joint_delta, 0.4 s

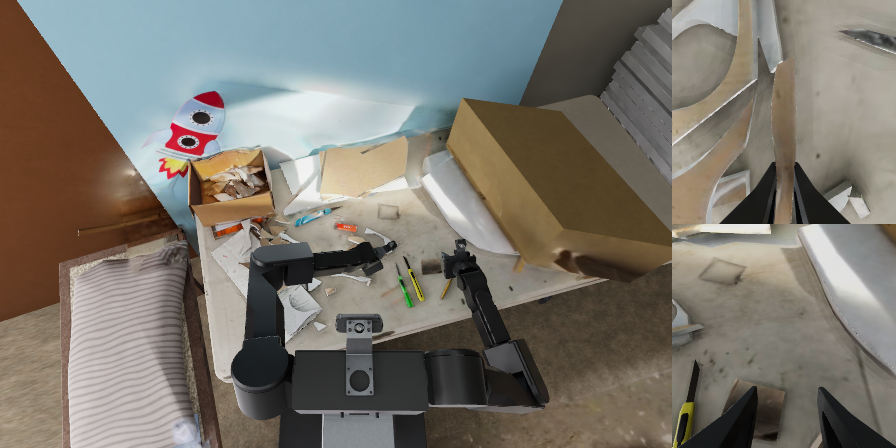R joints -2 41 11 -102 -40 -3 39, 449 -321 108, 79 18 -58, 22 -98 0, 41. L joints 61 -8 -97 79 58 16 -64, 444 -56 38, 23 -11 -97, -87 -47 -15, 11. Camera -110 25 1355, 47 3 -88, 2 -100 -2

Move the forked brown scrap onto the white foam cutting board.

R500500500500500500500501 L501496503505502506501490
